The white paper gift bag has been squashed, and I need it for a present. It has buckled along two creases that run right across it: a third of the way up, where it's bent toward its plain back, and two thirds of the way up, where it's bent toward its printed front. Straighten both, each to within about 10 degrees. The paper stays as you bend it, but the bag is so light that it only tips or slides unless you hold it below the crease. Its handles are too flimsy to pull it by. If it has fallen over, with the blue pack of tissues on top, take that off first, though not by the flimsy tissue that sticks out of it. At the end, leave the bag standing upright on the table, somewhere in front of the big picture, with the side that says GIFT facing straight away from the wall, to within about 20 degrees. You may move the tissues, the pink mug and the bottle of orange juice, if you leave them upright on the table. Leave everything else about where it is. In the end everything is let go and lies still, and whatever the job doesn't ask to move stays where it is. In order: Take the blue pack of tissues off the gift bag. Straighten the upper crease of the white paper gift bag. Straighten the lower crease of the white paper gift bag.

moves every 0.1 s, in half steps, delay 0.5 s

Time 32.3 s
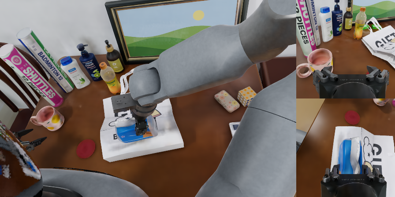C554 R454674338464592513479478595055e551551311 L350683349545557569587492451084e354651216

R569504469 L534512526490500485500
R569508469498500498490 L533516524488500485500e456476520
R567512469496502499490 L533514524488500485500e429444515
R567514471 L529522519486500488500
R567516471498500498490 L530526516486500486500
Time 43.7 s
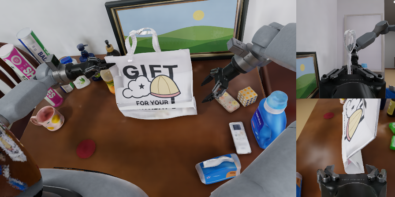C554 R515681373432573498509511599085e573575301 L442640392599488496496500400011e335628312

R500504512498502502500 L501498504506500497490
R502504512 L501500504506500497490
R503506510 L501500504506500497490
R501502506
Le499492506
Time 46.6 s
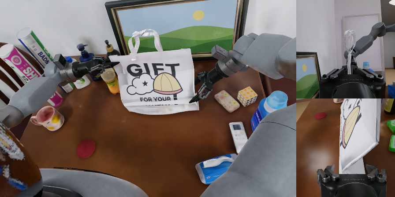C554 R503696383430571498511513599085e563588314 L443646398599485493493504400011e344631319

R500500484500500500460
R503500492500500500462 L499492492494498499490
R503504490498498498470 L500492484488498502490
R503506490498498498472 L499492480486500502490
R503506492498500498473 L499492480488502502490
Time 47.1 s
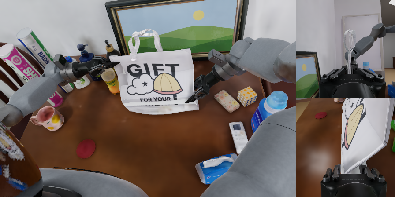C554 R500698381429571498510513599044e563590313 L444646398599485493493504400011e343630320

R503506492498500498475 L499492478488500502490
R503506494498500498476 L501490476486500502490
R505506495500500498476 L503486473486502500490
R506506499 L503484473488502500490
R504504499 L501486474488502500490
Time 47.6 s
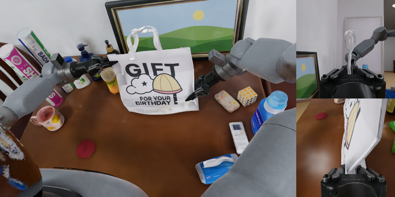C554 R500697381429570499510512599025e564589312 L443642396599485494494497400011e340628317

R504504499 L501486474488502500490
R504504499 L502490484494502499490
R506504501 L502492484494502497490
R506504501 L502492482492502497490
R506504501 L502492482492502499490
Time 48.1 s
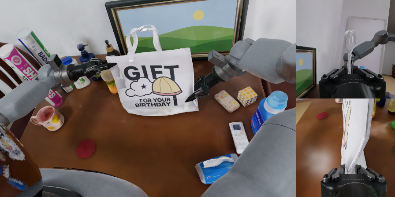C554 R500697379429571498510513599025e564589312 L443641391599486497495486401011e334626313

R506504501 L502492488
R504504501 L500494488496500499490
R504504501 L500494486494500499490
R504504503 L500494484492502497490
R506504503 L502492484492502497490
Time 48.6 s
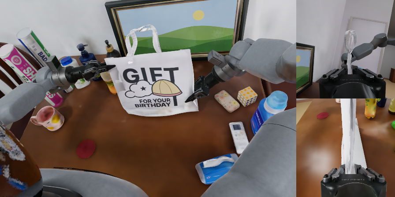C554 R500697379429571498509513599025e564589312 L443640388599486497494479402011e331624310

R506504503 L500492488
R506504503 L501494492
R506504503 L501494494
R506504503 L501494494
R506504503 L501494494
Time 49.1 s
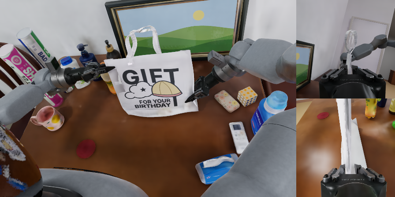C554 R500697379429571497509513599025e564589312 L442639386599487498495474403012e330623308

R506504503 L501494496
R507504505 L501494496
R507504505 L502494498
R506504503 L502496498
R504504503
R505504505
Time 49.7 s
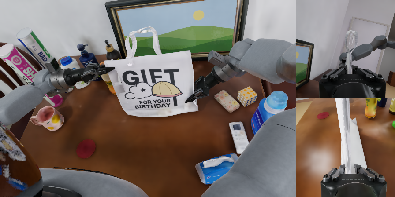C554 R500697379429571497509513599025e564589312 L442639385599486498495473404012e329623307

R505504505
R504504503
R507504507500502500514 L498498502502500500519
R507504509500502500506 L497498504502500500519
R506504515500502500520 L495502511500498502535
R498498518500500500514 L495510511498498502525
R497496523500500500525 L493512509498498502535
R495494521500500502518 L493512509500498502524
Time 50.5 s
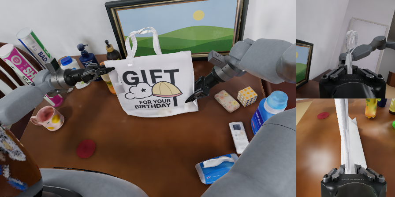C554 R500697379429571497509513599025e564589312 L443639384599486497494473404013e329622307

R494494515500500502539 L493512511500498502530
R495494507500498502531 L495512511500498502519
R493492505502498502535 L473512507499498504529
R493494505502500504520 L452512504499498504520
R512472502501500504511 L433510498501498504513
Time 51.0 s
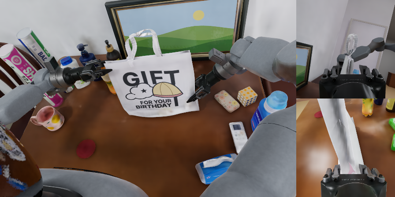C554 R502698383430572498511513599053e562590314 L442637385599485497493473404060e329622308

R535452504 L428510489
R558432509 L437508482
R562424508 L449506478
R555428503 L474506483
R546438500e528480468 L491510495
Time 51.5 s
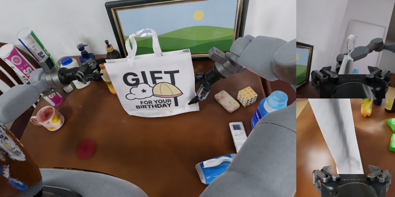C554 R502698383430571497510514599100e562590314 L436637385599485497493474404099e328621306

R524464501e520492479 L500512500
R502482504 L498512502
R494494503 L498512502
R494494503 L500510502
R496494502 L500508502
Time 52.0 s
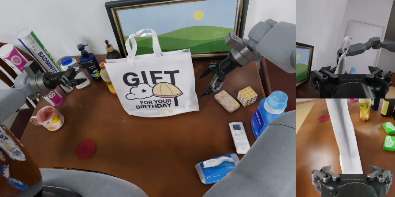C554 R515683383430571497510514598101e567585310 L424636381599485497493474404101e323617301

R496494502 L500504502
R496496502
R496496502
hold
hold
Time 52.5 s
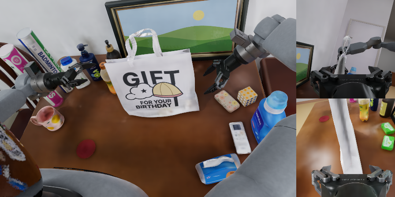C554 R518680383429571498510514598101e569584307 L424637381599486497494474404101e323617301

hold
hold
hold
hold
hold
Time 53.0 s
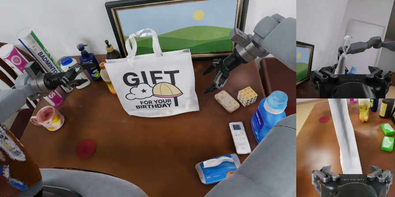C554 R517680383429571498510514599101e569584307 L424637381599486497494474404101e323617301

hold
hold
hold
hold
hold
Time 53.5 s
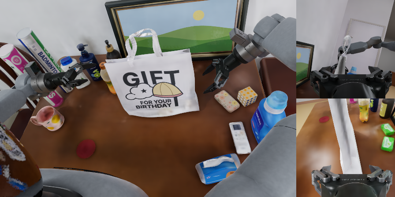C554 R517680383429570498510513599101e569584307 L424637381599486498494474404101e323617301

hold
hold
hold
hold
hold
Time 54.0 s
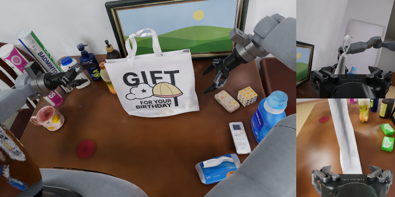C554 R517680383429570498510513599101e569584307 L424637381599486498494473404101e323617301

done
